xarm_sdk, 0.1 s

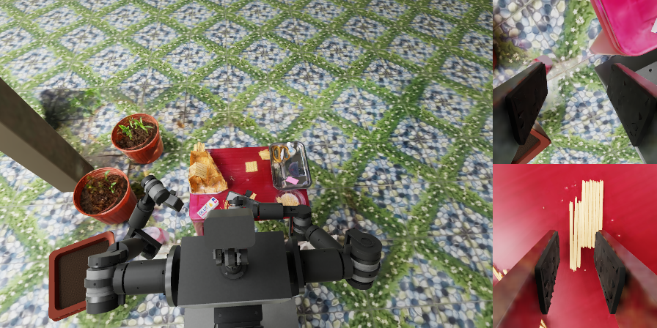R 392 -68 24, 37 -19 -91, -45 -89 0, 24. L 357 300 102, 7 -4 -100, -50 -86 0, 44. Camera -115 -25 1266, 51 -3 -86, -6 -100 0
right.set_servo_cartesian([391.9, -67.8, 23.7, 179.7, -24.9, -26.7])
right.set_gripper_position(240)
left.set_servo_cartesian([357.5, 300.0, 101.7, -179.9, -4.5, -30.2])
left.set_gripper_position(432)

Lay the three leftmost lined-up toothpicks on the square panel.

right.set_servo_cartesian([392.9, -67.8, 21.9, 179.7, -25.0, -26.6])
right.set_gripper_position(159)
left.set_servo_cartesian([357.5, 300.1, 101.7, -179.9, -4.5, -30.2])
